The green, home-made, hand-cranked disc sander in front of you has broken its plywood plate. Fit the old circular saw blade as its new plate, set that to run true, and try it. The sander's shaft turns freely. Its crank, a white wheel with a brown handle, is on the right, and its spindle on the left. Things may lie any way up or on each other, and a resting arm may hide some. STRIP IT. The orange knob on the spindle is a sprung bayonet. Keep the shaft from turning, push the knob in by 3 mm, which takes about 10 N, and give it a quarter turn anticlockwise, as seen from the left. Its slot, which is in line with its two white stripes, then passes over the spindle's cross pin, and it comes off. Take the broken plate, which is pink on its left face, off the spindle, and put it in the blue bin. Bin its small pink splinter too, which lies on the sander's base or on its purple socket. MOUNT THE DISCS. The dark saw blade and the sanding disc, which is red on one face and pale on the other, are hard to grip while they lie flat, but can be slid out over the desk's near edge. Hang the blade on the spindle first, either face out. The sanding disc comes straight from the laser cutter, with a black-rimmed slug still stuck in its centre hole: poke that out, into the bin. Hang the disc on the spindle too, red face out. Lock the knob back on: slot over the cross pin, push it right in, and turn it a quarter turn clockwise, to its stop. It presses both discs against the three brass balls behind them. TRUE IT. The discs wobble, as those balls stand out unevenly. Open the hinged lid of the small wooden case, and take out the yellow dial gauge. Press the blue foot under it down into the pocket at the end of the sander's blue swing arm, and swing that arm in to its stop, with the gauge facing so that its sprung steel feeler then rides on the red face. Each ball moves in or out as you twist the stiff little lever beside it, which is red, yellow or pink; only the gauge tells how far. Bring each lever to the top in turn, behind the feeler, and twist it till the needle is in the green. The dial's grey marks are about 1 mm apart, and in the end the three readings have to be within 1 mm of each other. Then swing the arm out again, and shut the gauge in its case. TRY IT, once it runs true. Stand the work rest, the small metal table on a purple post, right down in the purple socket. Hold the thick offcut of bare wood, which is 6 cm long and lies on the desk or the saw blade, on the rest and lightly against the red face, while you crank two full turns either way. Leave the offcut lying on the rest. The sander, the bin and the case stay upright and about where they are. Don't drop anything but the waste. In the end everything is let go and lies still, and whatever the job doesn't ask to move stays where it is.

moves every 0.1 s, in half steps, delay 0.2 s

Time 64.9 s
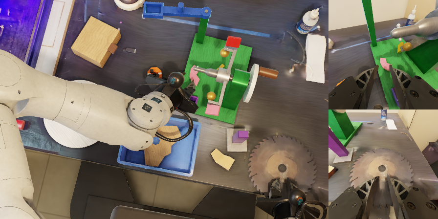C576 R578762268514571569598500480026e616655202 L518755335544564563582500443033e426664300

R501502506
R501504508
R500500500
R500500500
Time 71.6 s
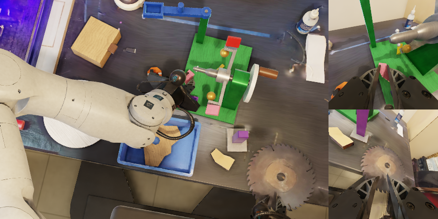C576 R569758256535569564588453503025e613671205 L518753335544565562582499442020e425663300

R494506481504490481500 L451458475491500507490
R496508478506492481500 L458462466491498507490
R498508480506492481500 L461464456489498509490
R498508480504492481500 L465468451487498509490
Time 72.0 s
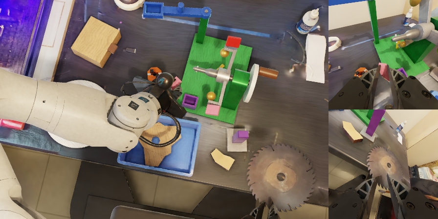C576 R566758253538559571579440508025e609678198 L509745327541572556581500441020e414656296

R498506484504490481500 L471474451489496509490e470494481
R498508484506490481500 L474482442489494509490e478504484
R499506486506490481500 L477490436487494507490
R502508484506490479500 L478500438487496507490
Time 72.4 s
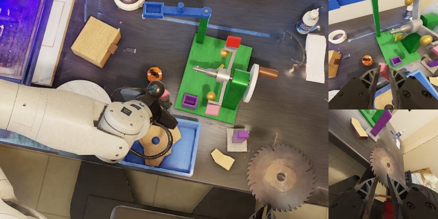C576 R566759250539550577570429510025e604682190 L501740317534580550582500443020e408653293

R503508486508488477500 L476510438489494507490
R505510485506488479500 L476514442491492507490
R507508487506488479500 L473536451492496505490e491532491
R507506489506490479500 L472548465498498500490e484538484
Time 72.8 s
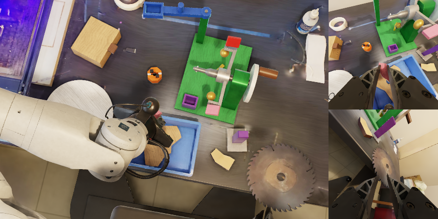C576 R565759248539539583557419511025e600684185 L496740304528585544585500447020e407654291

R505508489506492481500 L467552469496494502490
R503506494505494487500 L475538476
R509508493506490481500 L489518491
R513508493509484473500e477504472 L494506497
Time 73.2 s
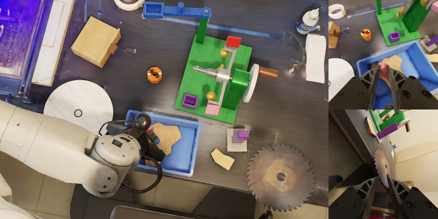C576 R566760247537530588545411511025e597686181 L491748297526586543586500449020e405659290

R519514490509484469500e475506472
R521516488509486469500
R519512492509486473500
R516510494508486477500
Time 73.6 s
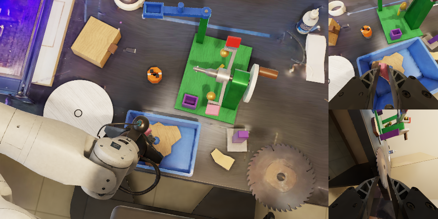C576 R568762245532517593527404508025e593687177 L490749297525587543586500449020e405660289

R512508497506490481500e478506482
R508506495503496490500e478502478
R509506493503498492500
R510506495505494487500
